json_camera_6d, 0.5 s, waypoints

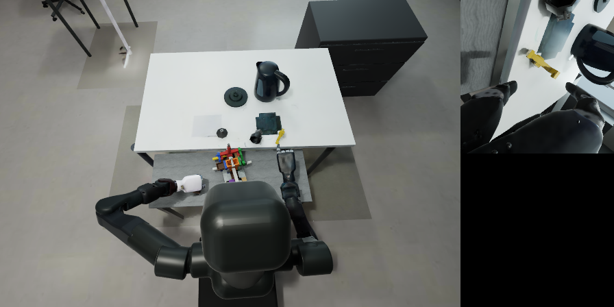R 253 -10 1062, 12 -50 85, -37 -82 -43, 58, tips -1 91 170, -5 167 181, -10 98 117, -31 99 119, -48 100 120. L -182 166 1150, -4 -8 100, 99 11 5, 59, tips -7 103 160, -6 182 166, 8 110 110, 33 113 109, 41 114 111. Camera 1092, -2 -40 -92
{"right": {"position": [0.253, -0.010, 1.062], "rotation": [-0.919, 0.268, 0.289, -0.375, -0.821, -0.431], "gripper": 0.058, "thumb": [-0.001, 0.091, 0.170], "index": [-0.005, 0.167, 0.181], "middle": [-0.010, 0.098, 0.117], "ring": [-0.031, 0.099, 0.119], "little": [-0.048, 0.100, 0.120]}, "left": {"position": [-0.182, 0.166, 1.150], "rotation": [0.118, -0.990, -0.078, 0.992, 0.115, 0.048], "gripper": 0.059, "thumb": [-0.007, 0.103, 0.160], "index": [-0.006, 0.182, 0.166], "middle": [0.008, 0.110, 0.110], "ring": [0.033, 0.113, 0.109], "little": [0.041, 0.114, 0.111]}}

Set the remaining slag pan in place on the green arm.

{"right": {"position": [0.253, -0.010, 1.062], "rotation": [-0.919, 0.268, 0.289, -0.375, -0.821, -0.432], "gripper": 0.064, "thumb": [-0.001, 0.091, 0.169], "index": [-0.005, 0.167, 0.181], "middle": [-0.010, 0.098, 0.117], "ring": [-0.031, 0.099, 0.119], "little": [-0.048, 0.100, 0.120]}, "left": {"position": [-0.181, 0.193, 1.163], "rotation": [0.137, -0.987, -0.080, 0.990, 0.133, 0.051], "gripper": 0.064, "thumb": [-0.007, 0.103, 0.160], "index": [-0.006, 0.182, 0.166], "middle": [0.008, 0.110, 0.110], "ring": [0.033, 0.113, 0.109], "little": [0.041, 0.114, 0.111]}}
